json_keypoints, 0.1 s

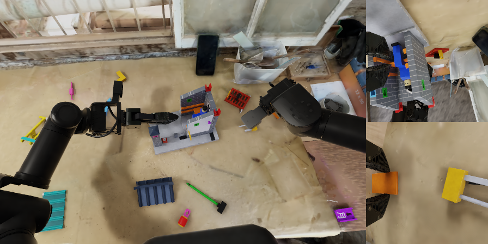R 492 -381 13, 20 -44 -87, 90 43 -1, 38. L 462 23 75, 5 -98 -21, -21 -22 95, 10. Camera 164 16 718, 40 -3 -91, -7 -100 0
{"right": {"points": [467.9, -327.3, 118.0, 466.4, -392.9, 13.4, 518.5, -368.3, 13.1]}, "left": {"points": [455.9, 139.6, 101.0, 458.4, 19.3, 89.5, 464.7, 25.8, 61.1]}}

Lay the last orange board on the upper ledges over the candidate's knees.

{"right": {"points": [467.8, -326.5, 144.3, 475.0, -388.9, 39.8, 513.9, -369.6, 39.9]}, "left": {"points": [454.6, 169.3, 117.1, 462.4, 48.3, 113.3, 467.5, 55.1, 78.3]}}
